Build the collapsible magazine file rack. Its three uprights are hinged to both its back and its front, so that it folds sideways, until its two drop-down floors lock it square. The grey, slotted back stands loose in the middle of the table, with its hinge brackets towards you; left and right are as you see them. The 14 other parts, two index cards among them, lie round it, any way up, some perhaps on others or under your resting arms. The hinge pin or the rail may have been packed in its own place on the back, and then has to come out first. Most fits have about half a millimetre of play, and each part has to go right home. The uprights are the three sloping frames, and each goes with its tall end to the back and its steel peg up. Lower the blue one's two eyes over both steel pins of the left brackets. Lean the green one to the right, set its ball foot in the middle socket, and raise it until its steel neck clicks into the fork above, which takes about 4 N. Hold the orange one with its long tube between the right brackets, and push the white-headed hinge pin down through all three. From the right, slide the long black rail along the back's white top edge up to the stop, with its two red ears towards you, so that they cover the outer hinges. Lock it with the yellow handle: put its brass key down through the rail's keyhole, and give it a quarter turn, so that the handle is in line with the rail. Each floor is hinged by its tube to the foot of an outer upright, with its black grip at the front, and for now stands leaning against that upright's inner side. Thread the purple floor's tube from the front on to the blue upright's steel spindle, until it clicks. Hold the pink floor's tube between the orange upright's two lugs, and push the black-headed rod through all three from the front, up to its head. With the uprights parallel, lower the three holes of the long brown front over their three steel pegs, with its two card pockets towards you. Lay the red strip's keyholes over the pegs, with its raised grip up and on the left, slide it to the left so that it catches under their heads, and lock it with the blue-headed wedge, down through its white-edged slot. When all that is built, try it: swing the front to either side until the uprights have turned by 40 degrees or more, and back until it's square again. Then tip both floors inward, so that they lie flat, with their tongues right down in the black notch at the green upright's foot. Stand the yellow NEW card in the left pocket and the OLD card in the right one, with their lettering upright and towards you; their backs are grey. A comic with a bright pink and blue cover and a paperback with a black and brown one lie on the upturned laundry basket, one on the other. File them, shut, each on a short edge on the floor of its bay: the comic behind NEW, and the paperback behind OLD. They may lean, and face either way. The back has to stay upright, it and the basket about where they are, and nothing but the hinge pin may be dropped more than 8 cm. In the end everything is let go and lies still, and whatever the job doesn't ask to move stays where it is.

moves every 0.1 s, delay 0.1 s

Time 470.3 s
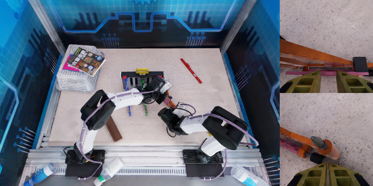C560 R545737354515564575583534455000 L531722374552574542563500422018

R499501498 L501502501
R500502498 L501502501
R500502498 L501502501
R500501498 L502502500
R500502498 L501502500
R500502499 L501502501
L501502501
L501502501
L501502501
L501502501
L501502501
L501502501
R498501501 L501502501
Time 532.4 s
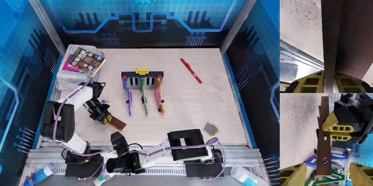C560 R466715312459527587484404523051 L454723333539585465558508581008

R499504507 L501495500
R497507511 L501495500
R494510516 L501496500
R491510518501501500500 L501497500
R489507519
R488503519
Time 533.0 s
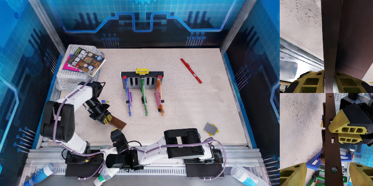C560 R465721318462529588482404523051 L454722333540585464557508582008

R486498517501499503500
R486496516501499503500
R488496512501499503500 L500499498
R491495509501500503500 L500499497
R494494507 L500499497
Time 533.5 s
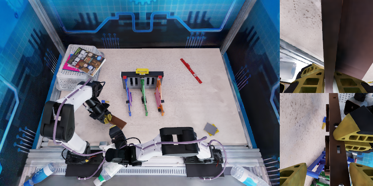C560 R463722321461528587482404523051 L454722334540585466556507582008

R495493506 L500499497
R495493506 L500500497
R495494506 L500499497
R495494506 L500499497
R495493506 L500499496
R495493506 L500499497
R495493506 L500500497
R495494506 L500499497
R495494506 L500499497
R496494505 L500500496
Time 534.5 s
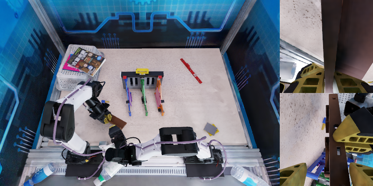C560 R462722322461528588482404523051 L454722333540585465557507582008

R496494503 L500500497
R495494499
R495494499
R495494499
R495494499
R495494498
R495494498
R495494499
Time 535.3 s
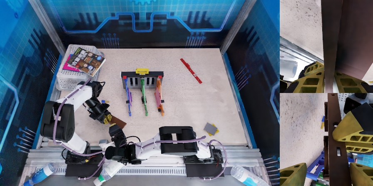C560 R462722323461528588482404523051 L454722333540584464557508582008

R496495499
R496495499
R496495499
R496495499
R496493499
R496491499500499501500
R496490498
R496489498500498500500
R497489499
R497490499
R498489499
